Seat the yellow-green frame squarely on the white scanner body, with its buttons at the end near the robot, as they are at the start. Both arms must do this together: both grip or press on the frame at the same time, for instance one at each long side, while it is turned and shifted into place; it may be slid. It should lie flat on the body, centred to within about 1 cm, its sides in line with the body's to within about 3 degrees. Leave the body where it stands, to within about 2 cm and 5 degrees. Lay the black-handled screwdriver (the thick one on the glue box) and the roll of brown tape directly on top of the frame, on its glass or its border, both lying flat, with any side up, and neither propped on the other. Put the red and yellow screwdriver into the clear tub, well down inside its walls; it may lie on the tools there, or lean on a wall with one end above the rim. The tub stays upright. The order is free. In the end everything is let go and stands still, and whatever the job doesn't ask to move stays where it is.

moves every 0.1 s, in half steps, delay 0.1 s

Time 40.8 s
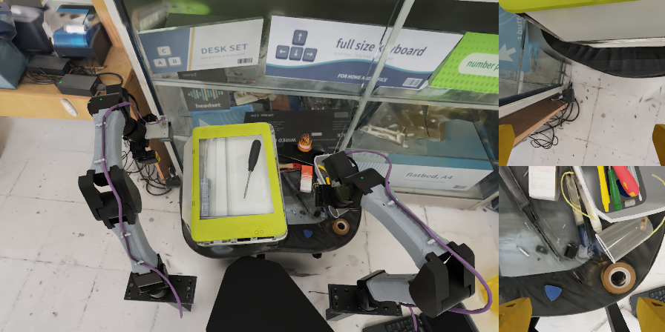C558 R564715348503595530600499491069 L425698393535591521508520402093

R532524489509494504500
R531526493509494504500
R536532488509494502500
R530526489509494502500
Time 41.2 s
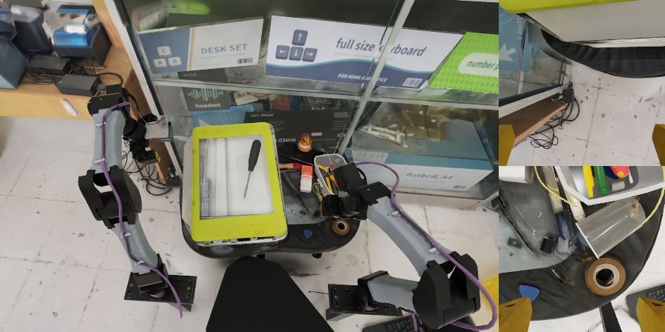C558 R570723345503596529600499492069 L425698393535591521508520402093

R520512496509494504500
R516506500511494504500
R515502501509496504500
R514504499509496502500
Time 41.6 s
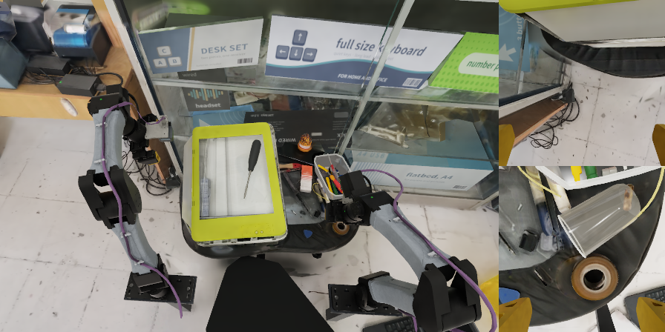C558 R574728343503596529600500492069 L425698393535591521508520402093

R514500499507496503500
R512500497507496503500
R512498497507496503500
R512498497507496503500
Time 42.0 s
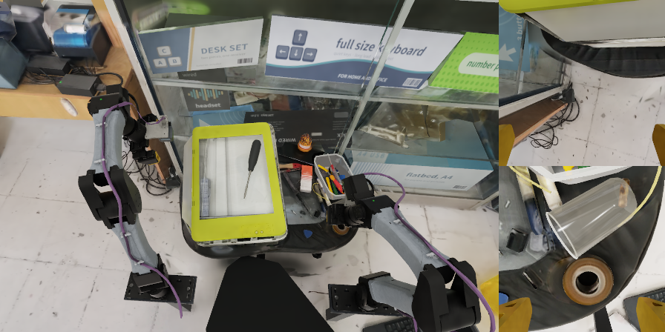C558 R576731343503595530600500493069 L425698393535591521508520402093

R512496497506498501500
R508492500506498501500
R504488501506498501500
R504486501506498501500
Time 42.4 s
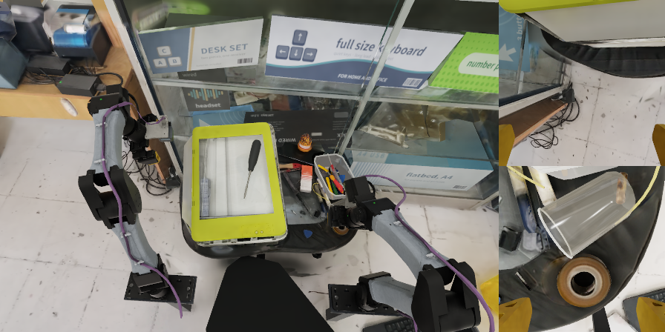C558 R577733342502595530600500493069 L425698393535591521508520402093

R504486499506498501500
R503486497504498501500
R503486497504498501500
R503488497
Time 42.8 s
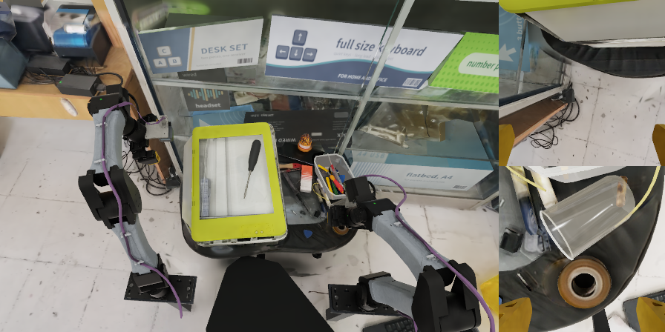C558 R577732343502595532600500493069 L425698393535591521508520402093

R503494497
R503500495
R503502493
R501502494
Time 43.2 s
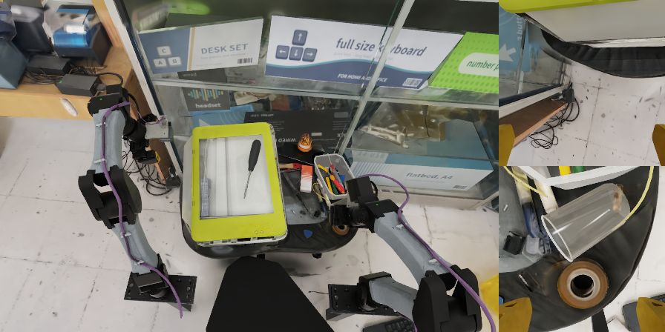C558 R577731343502594534600500494069 L425698393535591521508520402093

R501502494
R501500496
hold
hold
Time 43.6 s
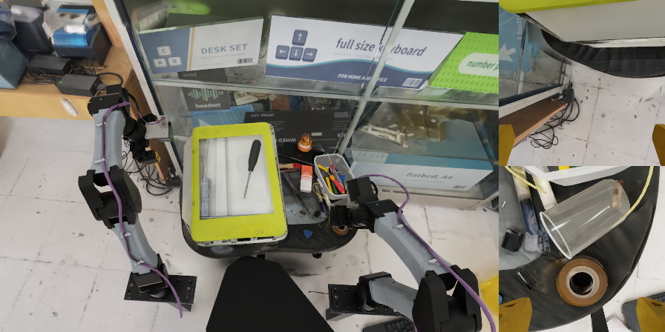C558 R577731342502595533600500494069 L425698393535591521508520402093

hold
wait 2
R498528500
R498558498
R498562498
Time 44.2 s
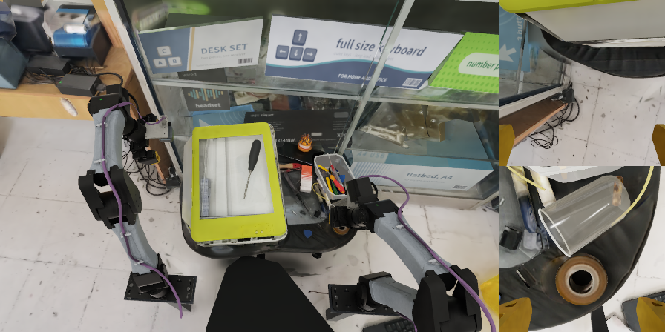C558 R578733341502595532600500494069 L425698393535591521508520402093

R493568508
R490570519509500502500
R490554521511500502500
R493530522511500502500
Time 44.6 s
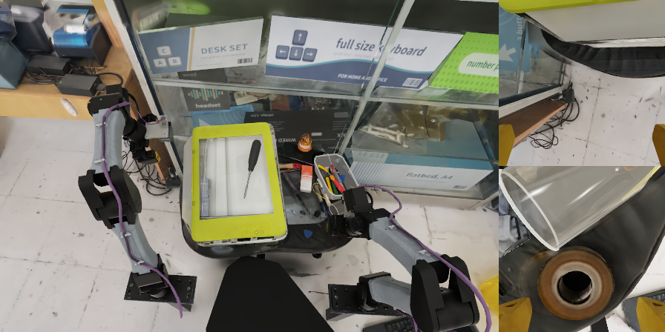C558 R578745338503596528600499494069 L425698393535591521508520402093

R490502529513500503500
R491500525511500504500
R493502516507500503500
R494504512
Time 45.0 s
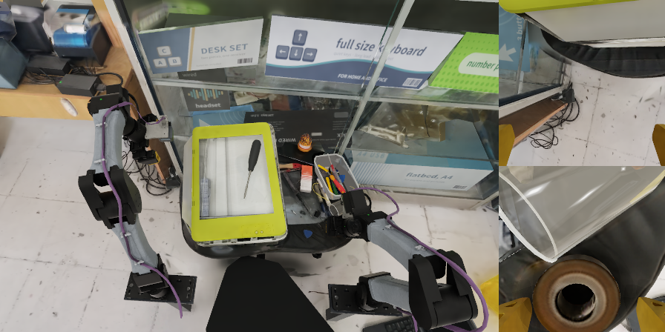C558 R578746340502595531600500494069 L425698393535591521508520402093

R495504507
R497506503
R498504498
R498502498
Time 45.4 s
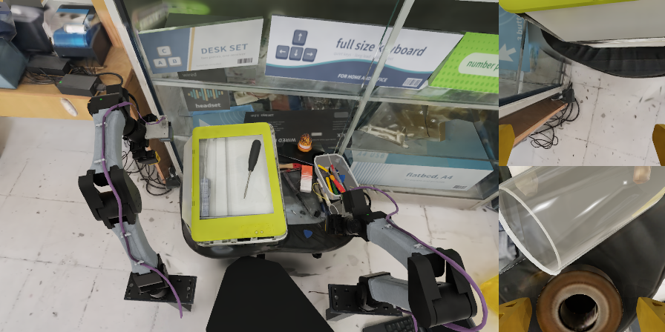C558 R577746341502594533600500494069 L425698393535591521508520402093

R498502498498502500460
R500500498498502500460
R500500498498502500460
R500500498498502500460
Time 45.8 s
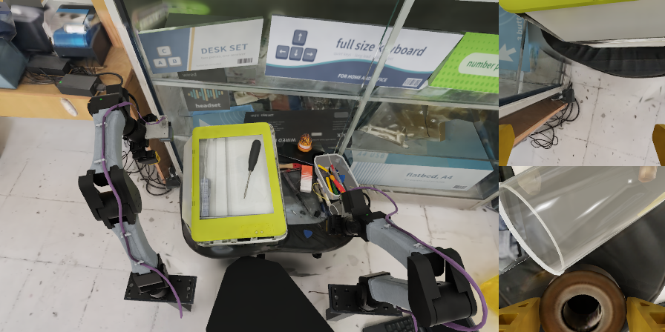C558 R577747341501594533600501494054 L425698393535591521508520402093

R500500498498502500460
R500474492
R501450485
R495410479500498500490
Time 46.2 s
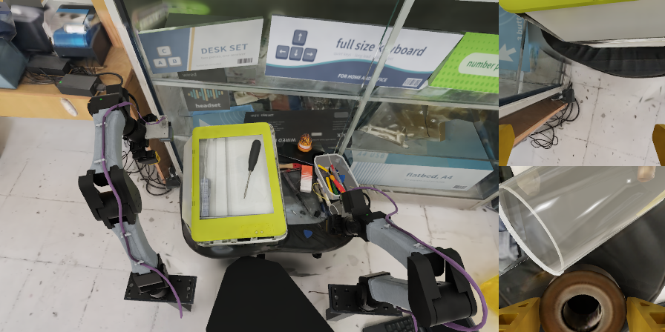C558 R577747341501594533600501494054 L425698393535591521508520402093

R490374482
R473360490502490500490
R462368488497486497490
R452384488491482496490
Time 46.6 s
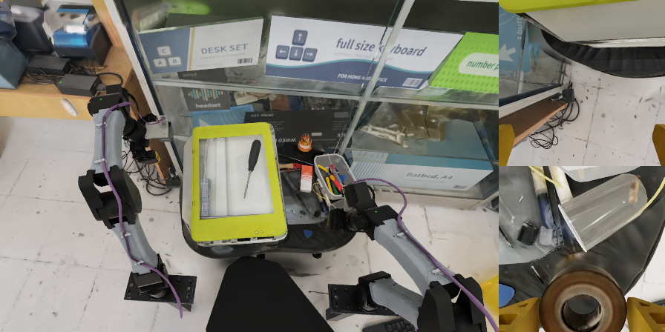C558 R574731340499593536600503496054 L425698393535591521508520402093

R450392489490480494490
R450394495492480492490
R449394499494478491490
R461408500496482493490
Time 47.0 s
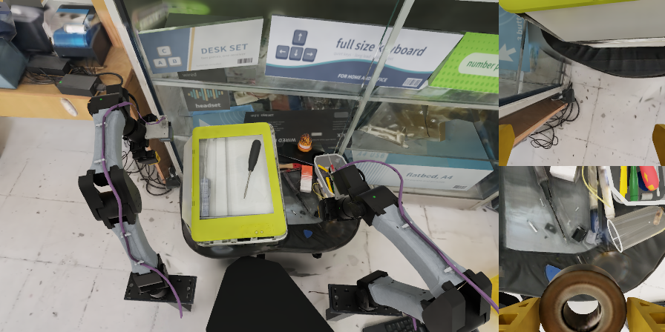C558 R561711342492594534599504512054 L425698393535591521508520402093

R475424499496488493490
R496454493496494491490
R506474490498498492490
R514486491498500492490
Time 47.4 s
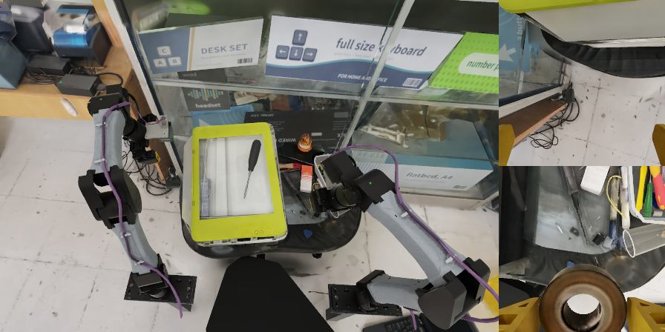C558 R554701343490594532598504519054 L425698393535591521508520402093

R513486495501502494490
R512484499503502495490
R511482502505500497490
R509484504505500497490
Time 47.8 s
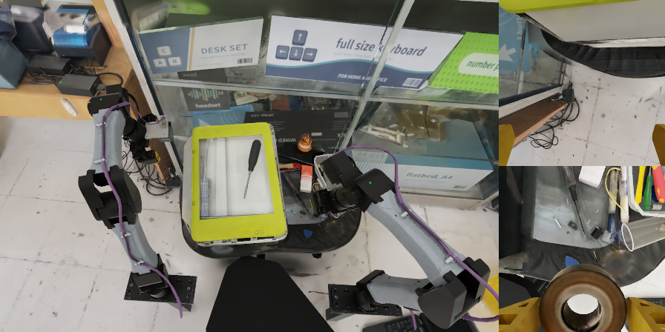C558 R555701341492595530598502519054 L425698393535591521508520402093

R507486503
R504490501
R504494501
R502496500
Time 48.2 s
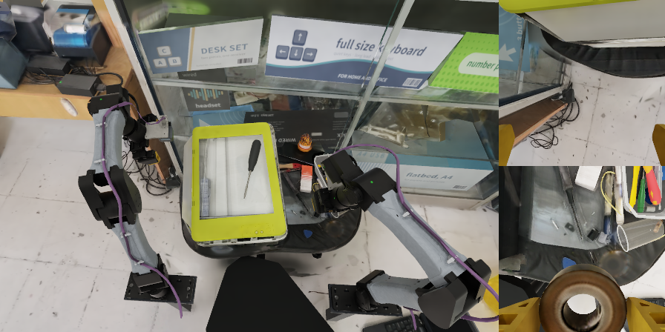C558 R556700342493595531598501518054 L425698393535591521508520402093

hold
hold
hold
hold
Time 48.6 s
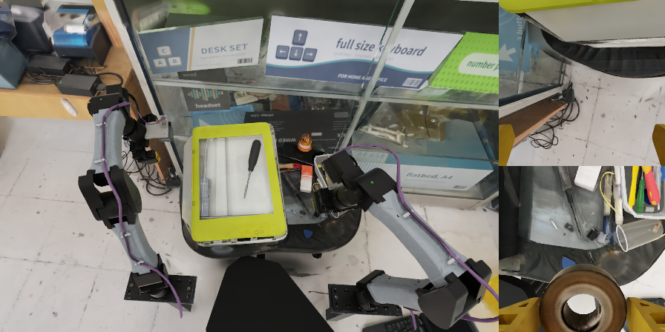C558 R556699342493595532598501518054 L425698393535591521508520402093

hold
hold
hold
R472500502500498500490
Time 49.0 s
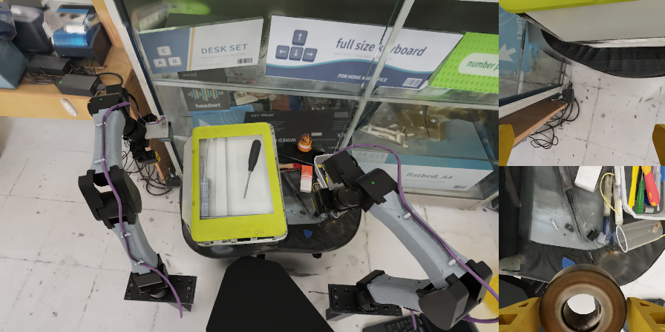C558 R556699342493595532598501519054 L425698393535591521508520402093

R445500502500494500490
R419500504500494500490
R410508508496496501490
R414512509
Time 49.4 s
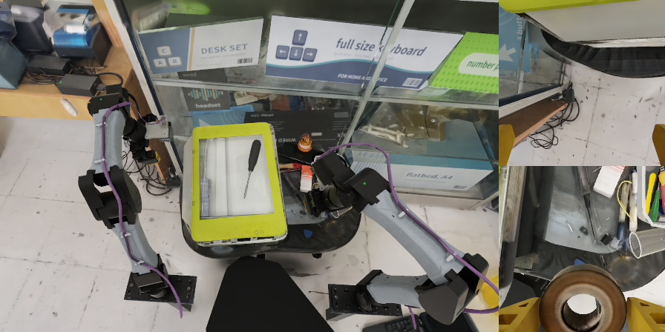C558 R547698341491594533596500526054 L425698393535591521508520402093

R414510511498502500490
R410508512500502500490
R412508511500502500490
R410512512500502500490
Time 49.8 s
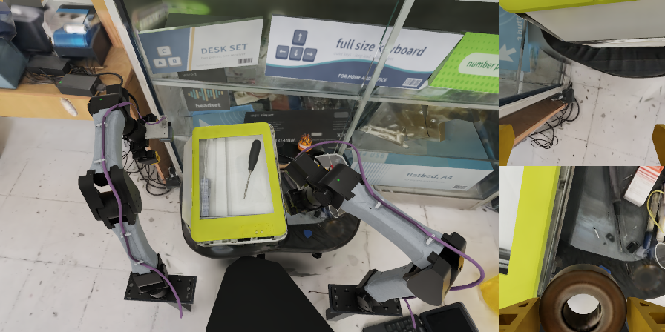C558 R533698341489594531595500531054 L425698393535591521508520402093

R410512510498502500490
R410512510498502500490
R410520510498502498490
R413528505497500497490
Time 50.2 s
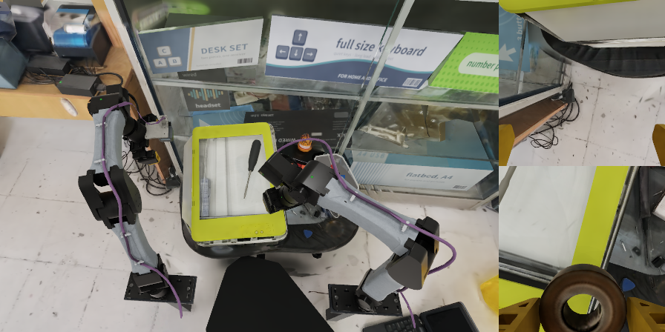C558 R519697343487594531594502535054 L425698393535591521508520402093

R433532503
R459546501497504497490
R480556502497506497490
R489550507500506498490
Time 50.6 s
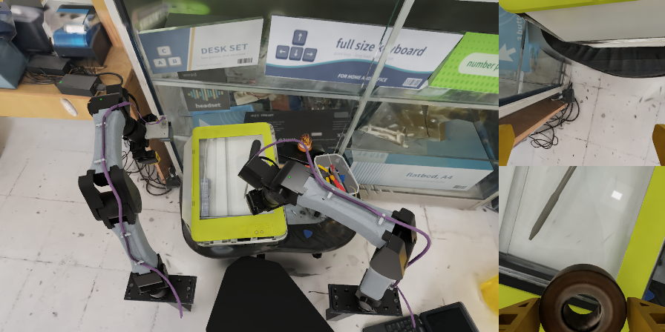C558 R509699342486594531593501538054 L425698393535591521508520402093

R491548504497506497490
R491538504497506497490
R491532504500506498490
R492534502497506497490
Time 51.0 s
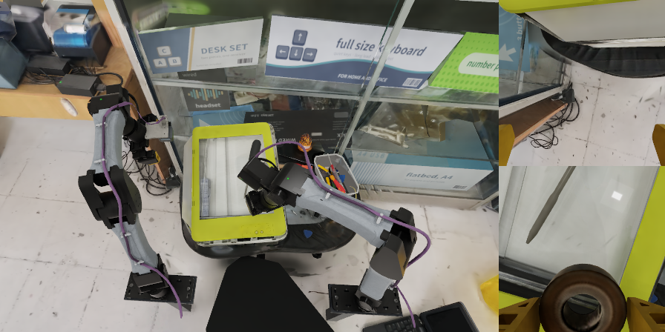C558 R509701343486594531593501537054 L425698393535591521508520402093

R492534502497506497490
R496532501497504497517
R498524500497502497517
R500512500500502498515
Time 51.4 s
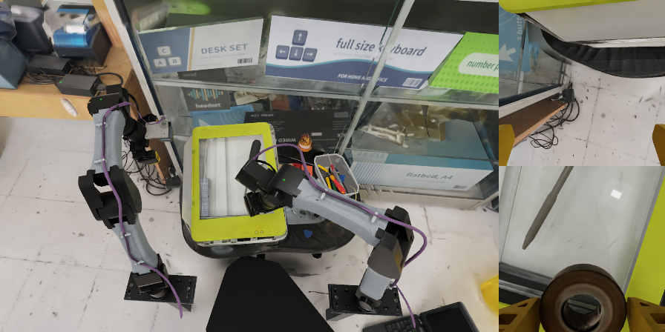C558 R508704343487594531593501536055 L425698393535591521508520402093

hold
hold
hold
R503478497
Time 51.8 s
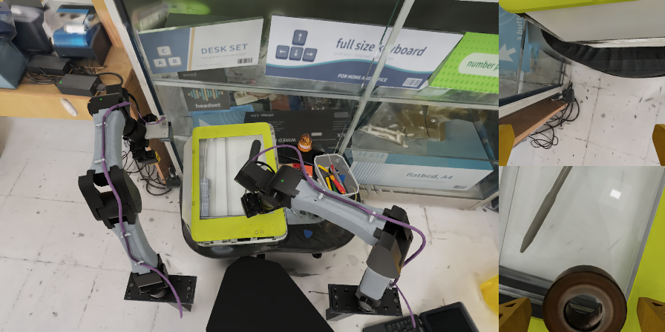C558 R507705343488594531594501535070 L425698393535591521508520402093

R503456497
R525426492504500501523
R549402489509500502523
R582400480513498503513
R605388475518498506500
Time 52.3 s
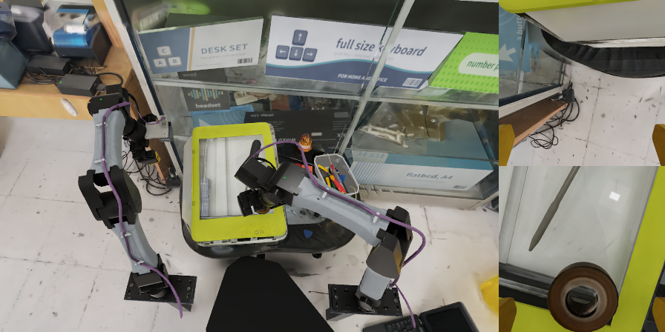C558 R509699343488594532594500534092 L425698393535591521508520402093

R599396476518498508500
R592424481515498503500
R563464488507498496500
R541492493500496492500
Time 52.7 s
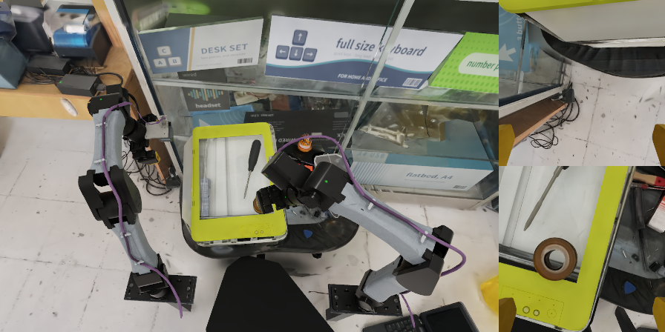C558 R519685340481589541594504534092 L425698393535591521508520402093

R528496496498496492500
R524492497499496494500
R521492495
R520490496
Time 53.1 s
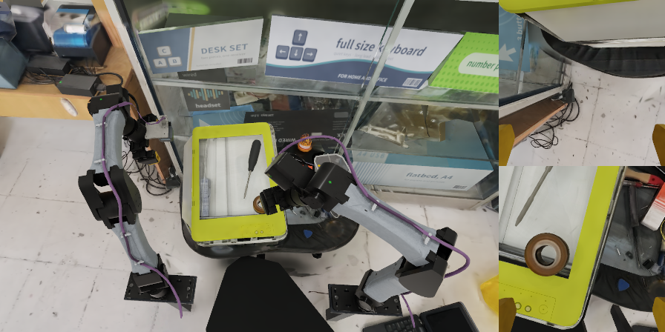C558 R522685340483590541594502534092 L425698393535591521508520402093

R516490497
R511488495
R505488497
R502488498
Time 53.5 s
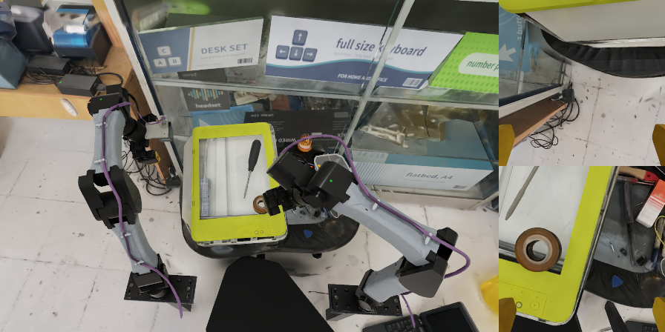C558 R524685339486591540594499535092 L425698393535591521508520402093

R500490500
R498494500
R496496501
R496496501
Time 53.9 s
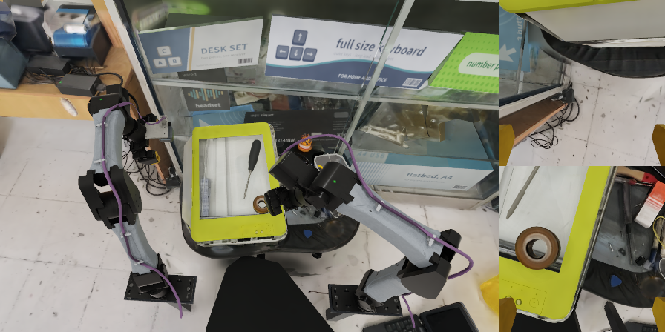C558 R525684339485590540593500536092 L425698393535591521508520402093

R496496501
R496496501
R496496501
hold
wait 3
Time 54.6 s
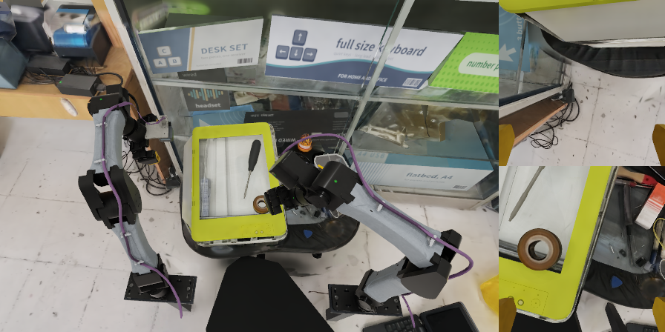C558 R525683339484590541593500536092 L425698393535591521508520402093

hold
hold
hold
hold
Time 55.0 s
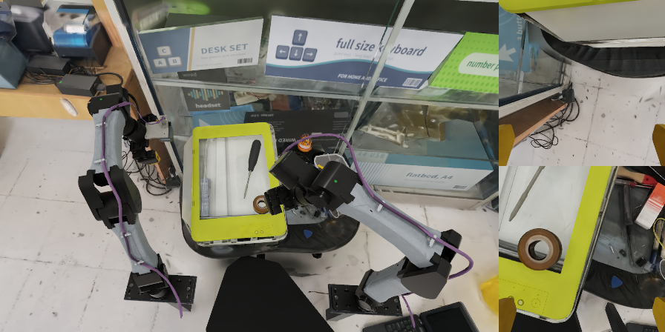C558 R525683339484590541593500536092 L425698393535591521508520402093

hold
hold
hold
hold
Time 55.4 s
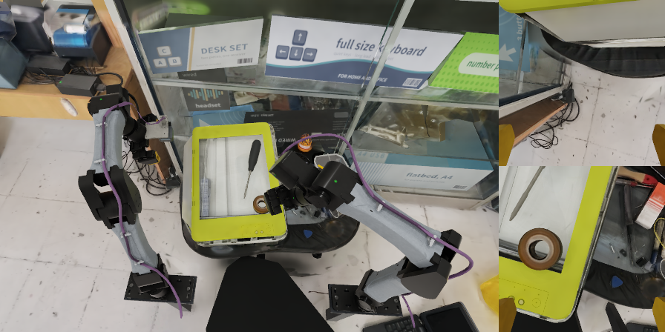C558 R525683339484590540593500536092 L425698393535591521508520402093

hold
hold
hold
hold
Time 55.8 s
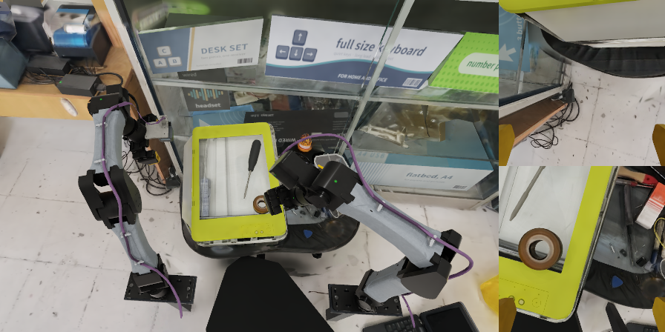C558 R525683339484590540593501536092 L425698393535591521508520402093

done
